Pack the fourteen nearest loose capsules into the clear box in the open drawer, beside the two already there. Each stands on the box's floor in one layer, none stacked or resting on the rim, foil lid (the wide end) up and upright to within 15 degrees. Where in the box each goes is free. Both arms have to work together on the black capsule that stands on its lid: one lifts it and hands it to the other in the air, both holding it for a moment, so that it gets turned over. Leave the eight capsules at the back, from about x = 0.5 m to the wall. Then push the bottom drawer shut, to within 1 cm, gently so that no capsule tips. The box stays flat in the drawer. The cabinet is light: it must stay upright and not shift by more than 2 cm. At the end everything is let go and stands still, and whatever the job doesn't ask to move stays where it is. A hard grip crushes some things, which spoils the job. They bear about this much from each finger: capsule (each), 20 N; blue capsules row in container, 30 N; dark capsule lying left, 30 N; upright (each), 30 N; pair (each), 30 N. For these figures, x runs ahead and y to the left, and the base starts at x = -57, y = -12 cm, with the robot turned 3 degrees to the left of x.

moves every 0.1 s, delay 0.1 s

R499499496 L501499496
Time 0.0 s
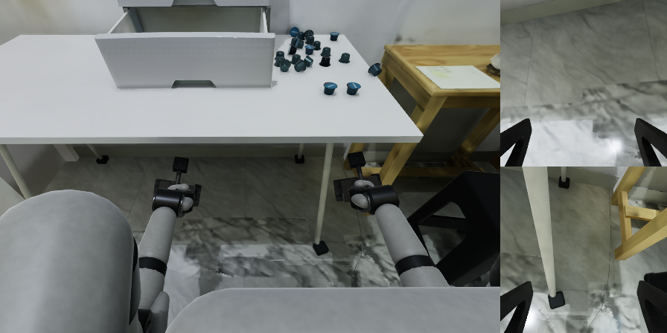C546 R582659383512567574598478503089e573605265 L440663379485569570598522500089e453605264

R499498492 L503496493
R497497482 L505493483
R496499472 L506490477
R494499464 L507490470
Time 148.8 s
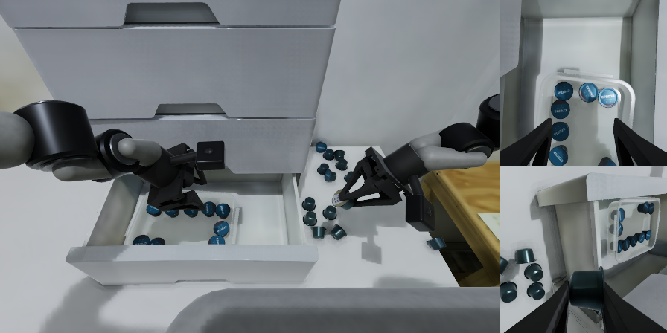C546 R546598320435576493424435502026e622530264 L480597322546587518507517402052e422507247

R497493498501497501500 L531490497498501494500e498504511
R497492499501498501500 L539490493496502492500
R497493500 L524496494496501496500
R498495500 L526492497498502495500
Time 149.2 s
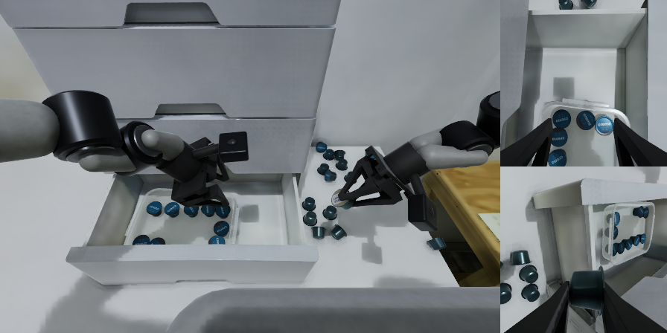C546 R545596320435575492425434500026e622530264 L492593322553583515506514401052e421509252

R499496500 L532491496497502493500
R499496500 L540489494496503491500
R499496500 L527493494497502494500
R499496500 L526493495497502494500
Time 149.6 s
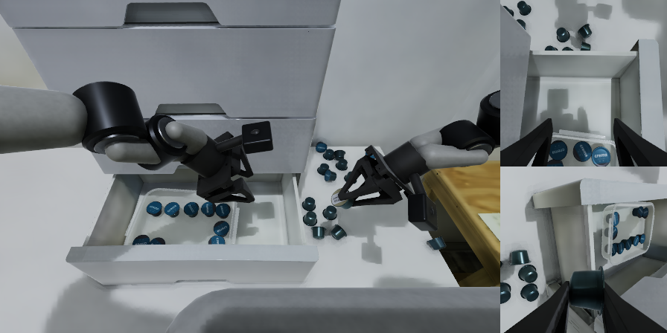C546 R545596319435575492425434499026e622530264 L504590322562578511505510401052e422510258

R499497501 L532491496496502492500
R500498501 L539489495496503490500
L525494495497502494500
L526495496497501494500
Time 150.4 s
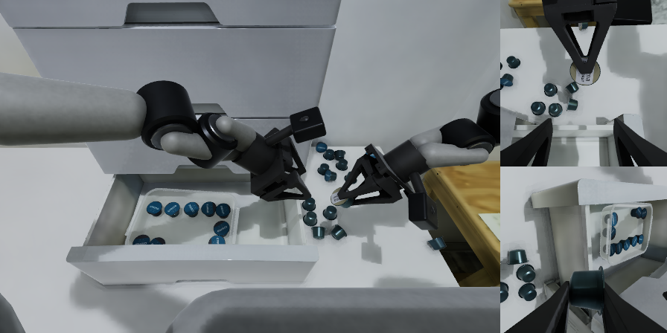C546 R545595319434575492425434499026e622529264 L528585320577564503503502400052e426516272

L518501498498501498500
L515501499499500498500
L508501500
L506502499
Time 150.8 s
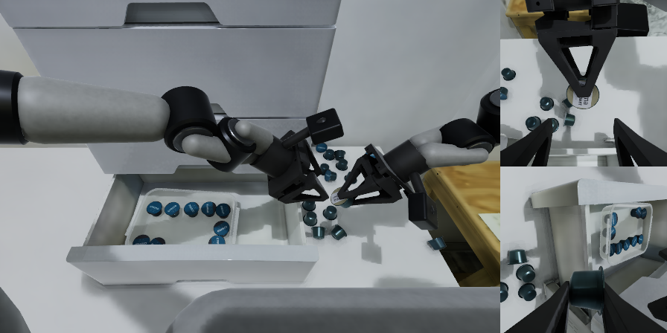C546 R544595319434575492425434499026e622530264 L534586319579561502502501400052e428518277

L505503501
L506504500
L506504500499500500500
L505503500
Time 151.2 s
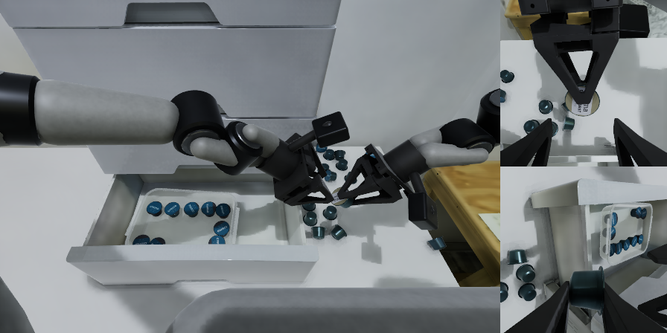C546 R544595319434575492425434499026e622530264 L536587319579561502502501400052e429519279

L504502501
L504502501
L503501501
hold
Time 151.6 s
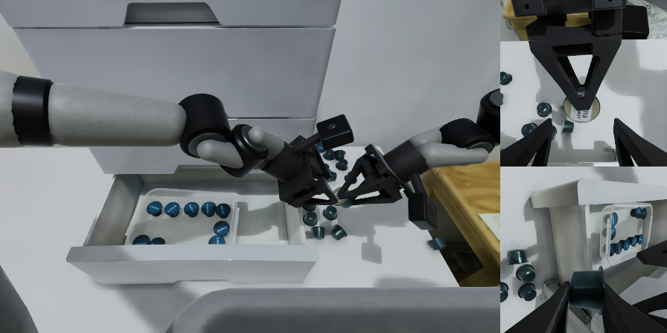C546 R544595319434575492425434499026e622530264 L538588319579561501502500400052e430521280

hold
hold
L500502501
L502504501499499500500
L506507500498498500500
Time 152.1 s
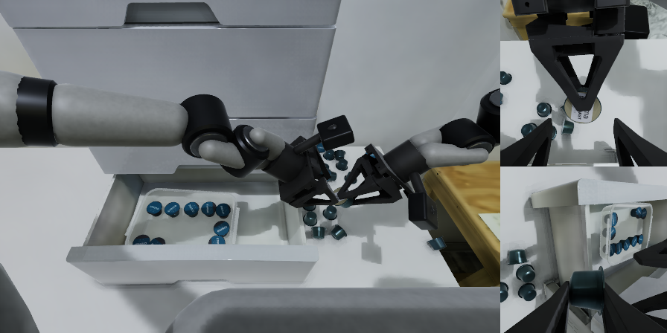C546 R544595319434575492425434499026e622530264 L538589320579561502503500400052e430522282

L508508500497498500500
L507506499
L505504500
L505504500499499500500
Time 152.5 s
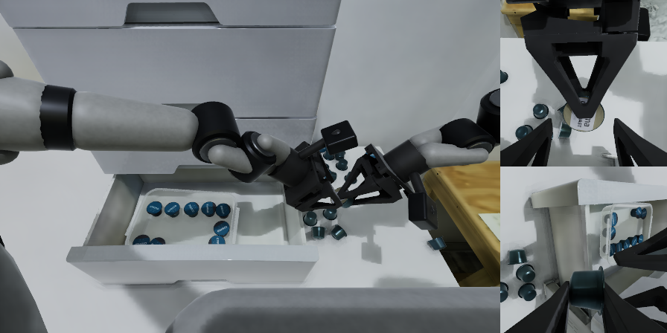C546 R544595319434575492425434499026e622530264 L541592320579561502504497400052e432524284

L505504500
L505503499
L504502500
L503502500
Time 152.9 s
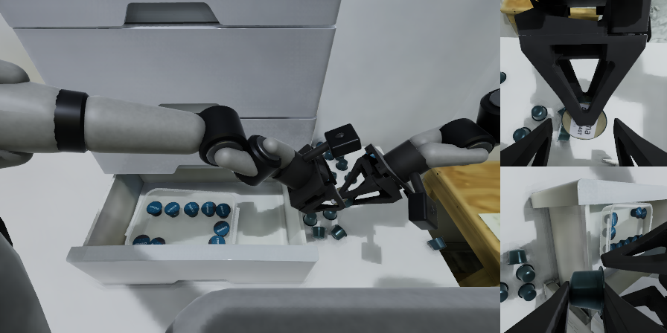C546 R544595319434575492425434499026e622530264 L543593320579561502505497400052e433526286

L502502500499500500495
L501501500499500500495
L500499500500500500495
L500499499500500501495
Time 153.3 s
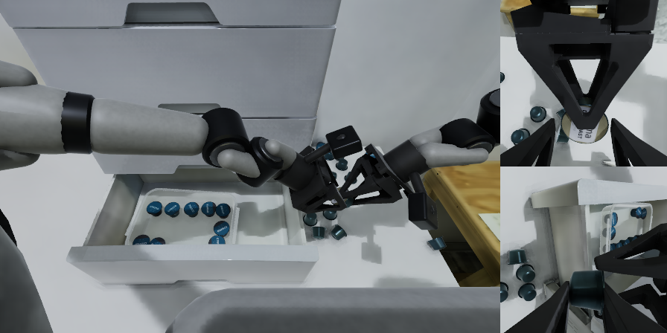C546 R544595319434575492425434499026e622530264 L543594320579561502505496400047e433526286

L500499499500500501495
L501498499500500500495
L502498499500501500495
L501498500500500500495
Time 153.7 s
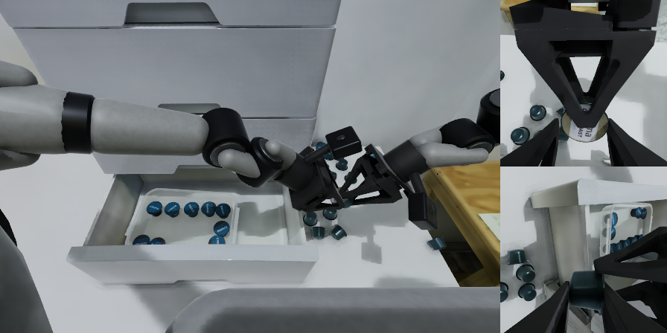C546 R544595320434575492425434499026e622530264 L543595320579561502506496400038e433526287

L501498499500500500495
L500499500500500500495
L500499501500500500495
L500499500500500500495
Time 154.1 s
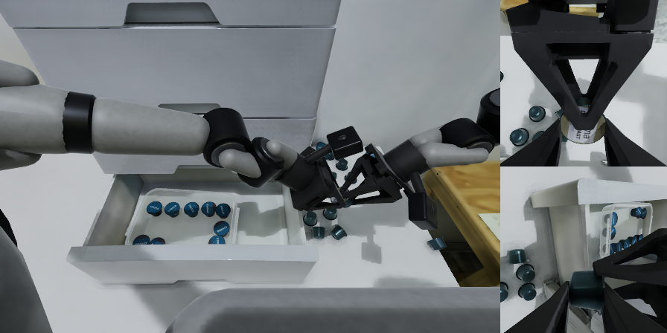C546 R544595320434575492425434499026e622530264 L543594320579561502505495400035e433526287

L500499500500500500508
hold
R500499500500499500514
R500499499500499500513
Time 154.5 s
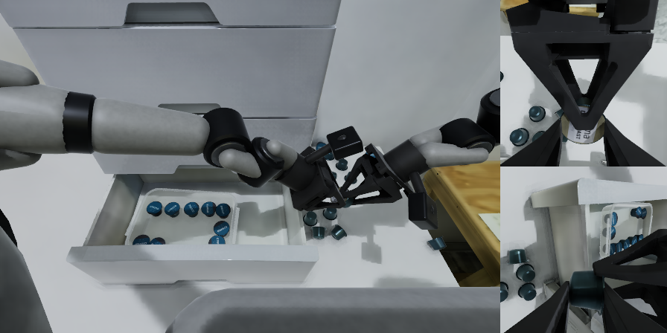C546 R544595319434575492425434498030e622530264 L543594320579561502505495400034e433526287

R500499500500500500508
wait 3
R502496501
R505493501499502499500
R512487502498504498500
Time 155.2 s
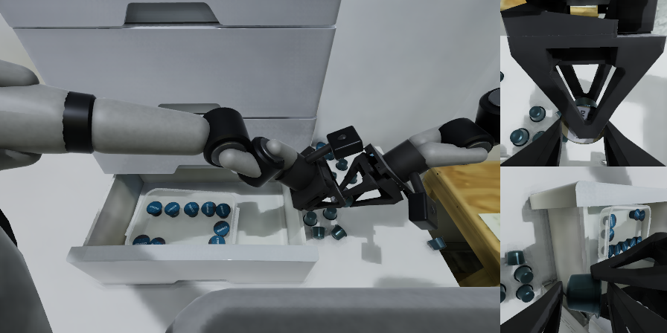C546 R544594319434575491425434499037e622528264 L543594320579561502505496400034e433526287

R518484503497506496500
R521487506496509494500 L497498500
R520492507495511493500 L493497500500501502500
R517504511493513493500 L482497501500501506500
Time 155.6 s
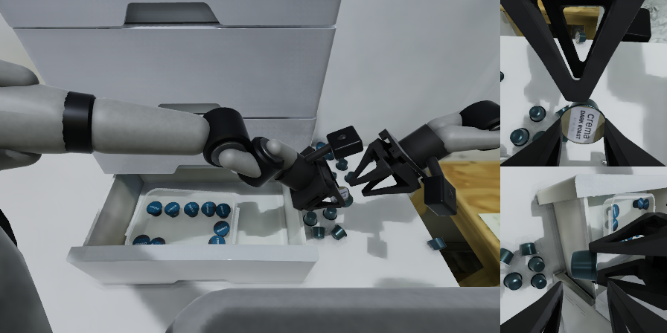C546 R551589322439579495421439510037e622524262 L542594320578562501505495400034e433525286

R513512514493514492500 L473498502499501509500
R507519514493513493505 L467499501499501510500
R501520513493511494505 L463502499498501511500
R501518511494509495500 L467502499498501510500
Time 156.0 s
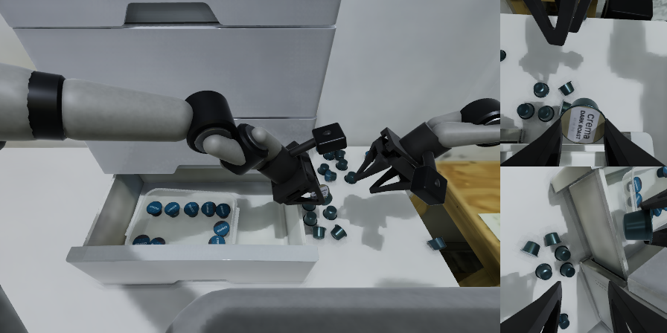C546 R555595329448585499419450530041e621524262 L530595321569572499505494400034e431519281

R501518509495509496500 L468502501499501510500
R501519510494510496500 L465504501499502511500
R501521508493510495500 L463505501499501511500
R500520508494509495500 L463504502499501511500e493492486
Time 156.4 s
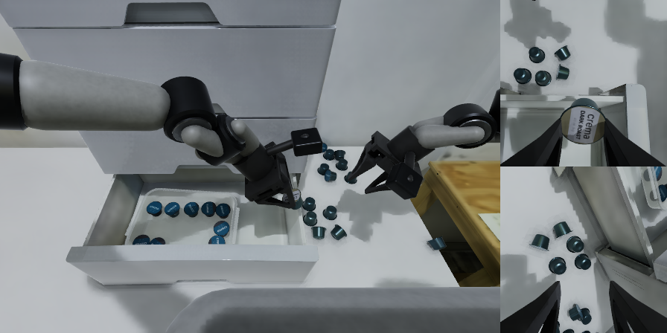C546 R556602334454589500420459544041e621528265 L517597320558581495503492400034e429514275

R500519508494509495500 L461505503499501512500e494494487
R501519508494510496500 L464504504499501511500
R500518507493510496500 L465505501498501511500
R501519506493510495500 L462505501499501512500
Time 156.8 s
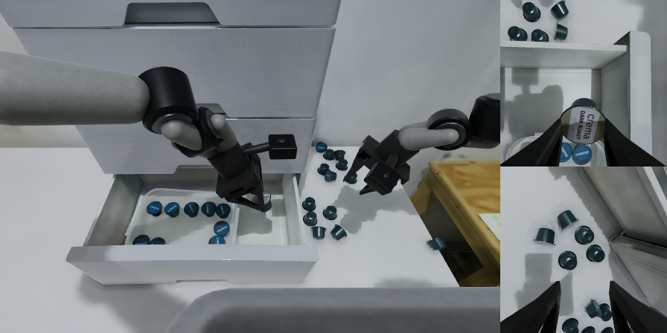C546 R557609338461592500425468558041e620532268 L504599320544589492501490401034e428511271

R500517506494509495500 L461505504499500512500
R500518506494509495500 L462504504499501512500
R500518507493510495500 L461505503499501513500
R499518505493509496500 L463505502498500512500
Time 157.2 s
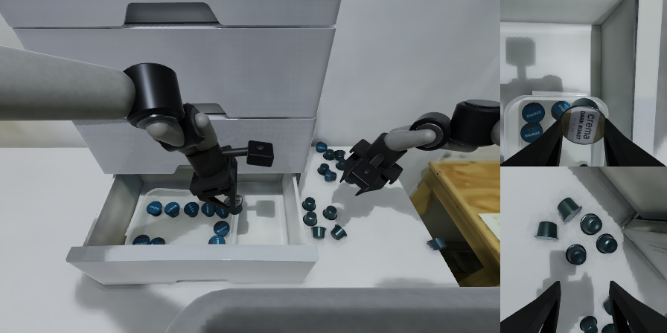C546 R558615343469595499432479570041e619537272 L489602320527596489501488401034e428508268

R499519506493510495500 L464508502498501512500
R500521507492512494500 L464512502499501512500
R499517504494509496500 L475510500499501508500e498503500
R499519504495507496500 L484515498499501505500e497507504
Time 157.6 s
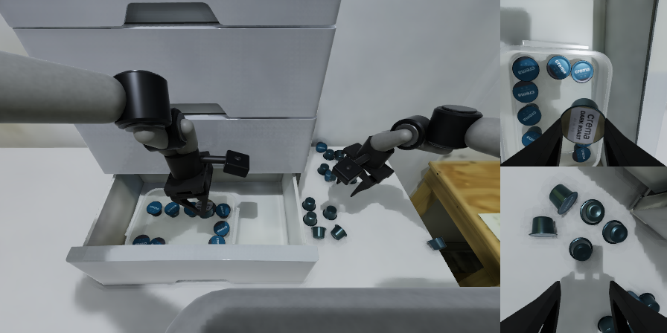C546 R558621347475597495442489581041e617542276 L475606321512598487502487401034e428508268

R500521504495508495500 L485521497499500505500
R499518501495506496500 L488520495498500504500
R496517498496503498500 L494516498
R498518500497503498500 L498515500
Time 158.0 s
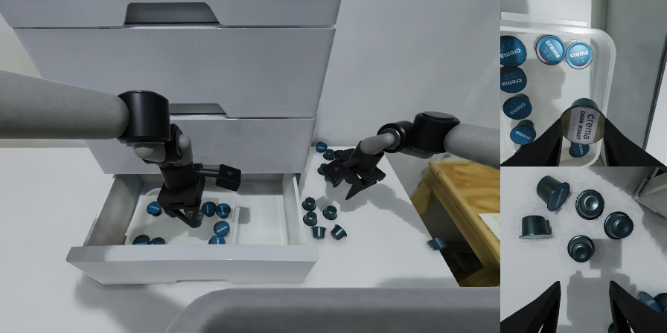C546 R558627349480598493449496586041e614547280 L471613320508599486502486401034e428510270

R498519498497503498500 L498516498
R498514496497502499500 L499511497
R498511496 L500506498
R499510497 L499504500
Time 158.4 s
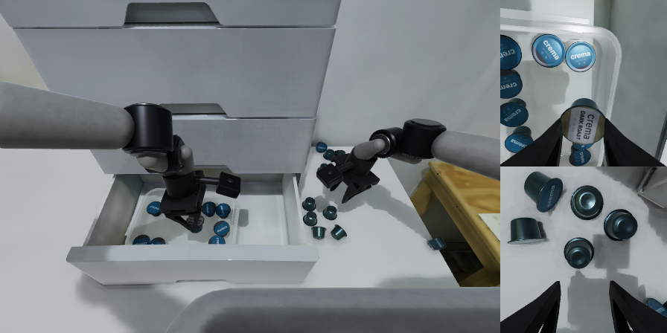C546 R558632349481598492452498588041e613550281 L471617319507599486503486401034e428513271

R498511496 L499505500
R497511496 L499505500
R498510496 L499504499
R498509497 L499503499
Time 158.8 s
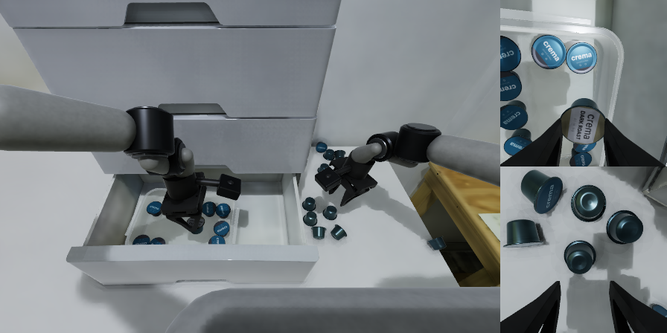C546 R558635349482598491452499588041e612551282 L471619319507599486503486401034e428513272

R498508498 L499502500
R498506497
R498505497
R499504498
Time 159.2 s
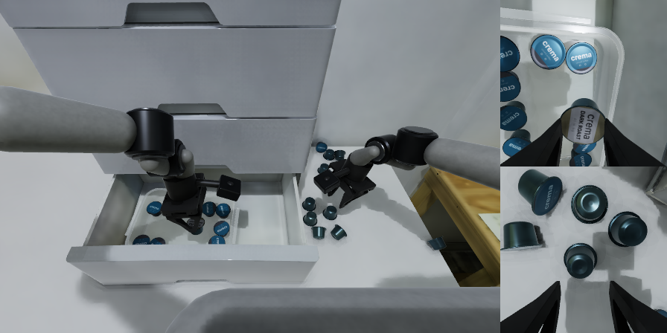C546 R557636349482598491452499588041e612552282 L471619319507599486503486401034e428513272

R499503498
R499503498
R499503498
R499502499
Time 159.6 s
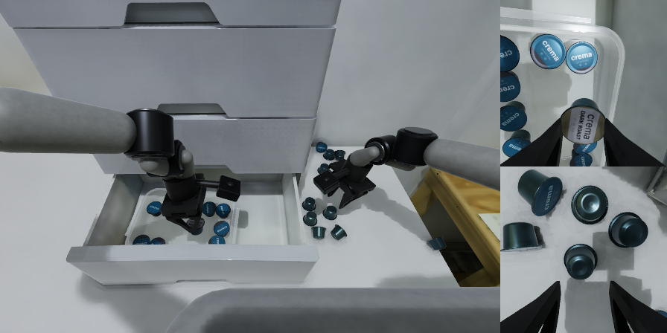C546 R557637348482598491452499588041e612552282 L471619319507599486502486401034e428514272

hold
hold
hold
R500502499 L499502499
R500504498 L499505499
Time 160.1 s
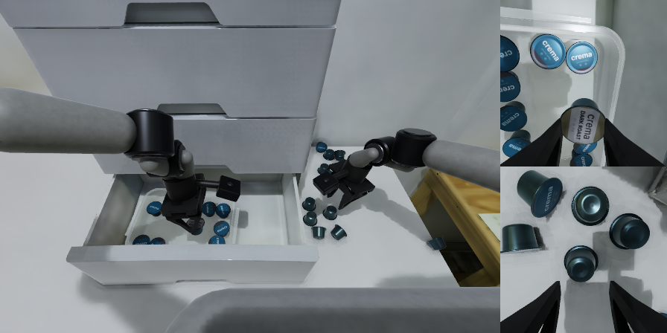C546 R557637348482598491452499588041e612553282 L471620319507599486502486401034e428514272

R499509497 L499513497
R498513498 L499519497
R497514497 L499522495
R497512497 L499520496500500499500
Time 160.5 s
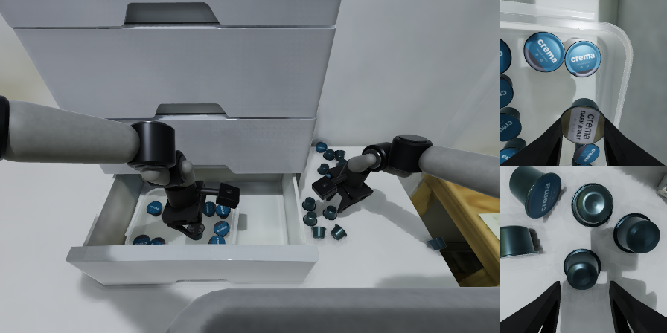C546 R557643347482598491452500588041e611555282 L470627318507599486502486401034e427517274

R497507498 L500513497
R498504500 L499511497
R498502500 L500510499
R499501500 L501509498
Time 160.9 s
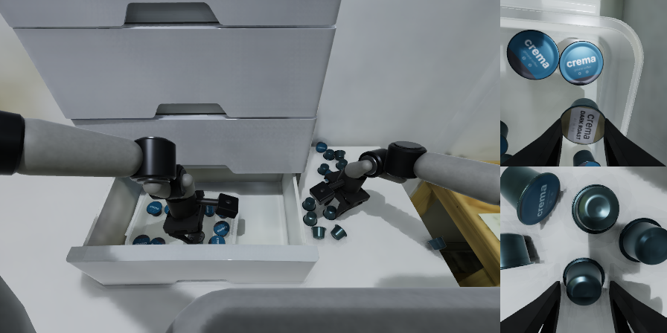C546 R556645347482598491452500588041e610557282 L470632317508599487502486401034e427520276

R499500500 L501505499
R499499500500499500495 L500504499
R499499500500499500495 L500505500
R499499499500500500495 L500506499
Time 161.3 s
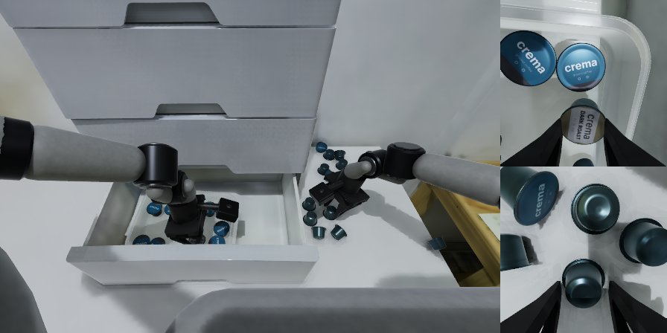C546 R556646347482598491452500588037e610557282 L470635317508599486502486401034e427523277

R499499499500500500495 L501504499
R499499499500500500495 L500503499
R500499500500500500495 L500501500500500500514
R500499500500500500495
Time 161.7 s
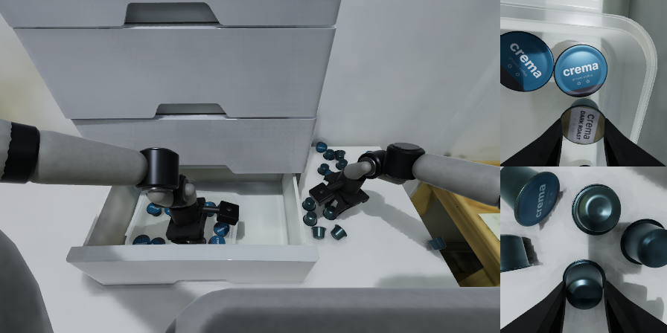C546 R556646347482598491452500588030e610557282 L470637317508599486502486401039e427524278

R499499500500500500495
R499499500500500500495 L500499500500500500495
R499499500500500500495
R500499500500500500495
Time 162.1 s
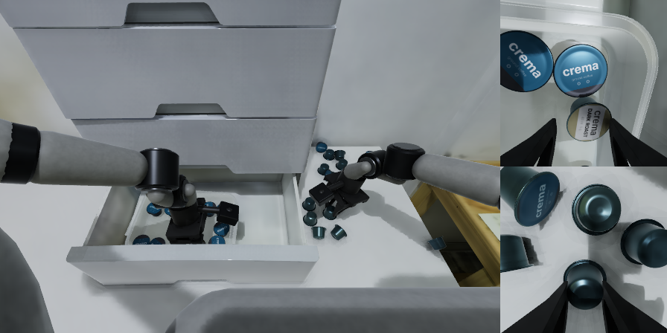C546 R556646347482598490452500588027e610557282 L470637317508599486502486401042e427524278

R500499500500500500508
hold
hold
hold
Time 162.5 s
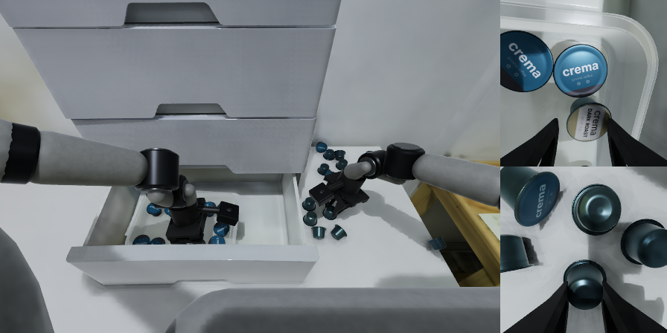C546 R556646347482598490452500588027e610557282 L470637317508599486502486401042e427524278

R500496500500500501500 L500495500500500499500
R500492501500500502500 L500491501500499498500
R502482501501500505500 L500481502500499495500
R502473501501500507500 L500472503500499493500
R505466502501500510500 L502460506501499490500
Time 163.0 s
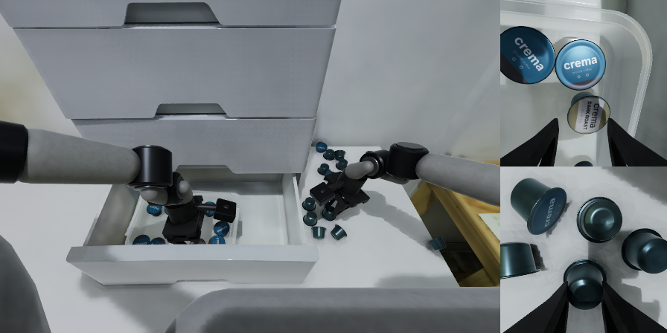C546 R555642345476597489452498588027e612555280 L469632317513598487502486401042e426521273

R504463501501500513500 L502454507501499488500
R503466497502500515500 L502452507501498487500
R501470494502500516500 L504453506501498487500
R499475490501500518500 L512459503501499486500
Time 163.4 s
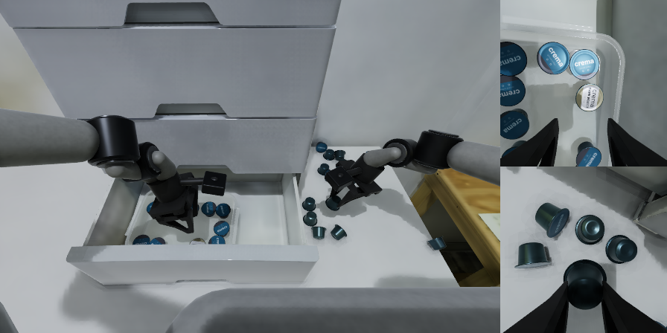C546 R555629344456589490453486587027e616549276 L471615320531594489501488401042e423514264

R498479487500500518500 L519464502501499485500
R498481487500501518500 L529474499501499483507
R498480489501501517500 L535480497501499482507
R501487494500501510500 L524489497500499489500
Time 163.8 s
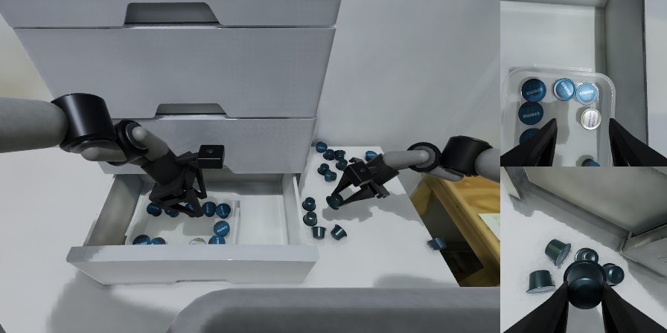C546 R551621338434574489457474587027e619547272 L481604322552585492500491400048e422512259

R501487494500500510500 L524492496500499489500
R499482493501500514500 L533489498501499485500
R501486494501501511500 L530491496500500487500
R502487494500501512500 L529491497500499487506
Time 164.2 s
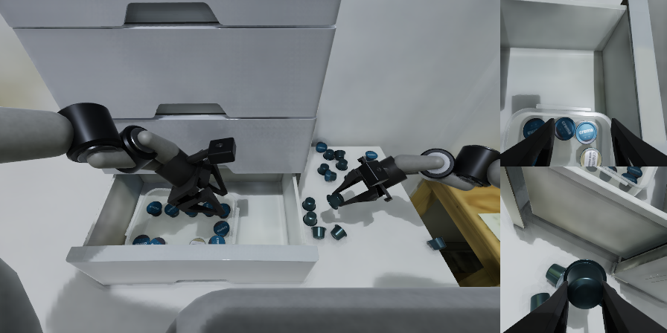C546 R550616335423563488461468587027e620547269 L490602321565576494500492400048e421515260

R499481492501501517500 L536489498501499483506
R499481491501501518500 L539489496501500480500e494519508
R499482490500501518500 L535490495501500480500e494521508
R499482492500500518500 L530492494500499480500
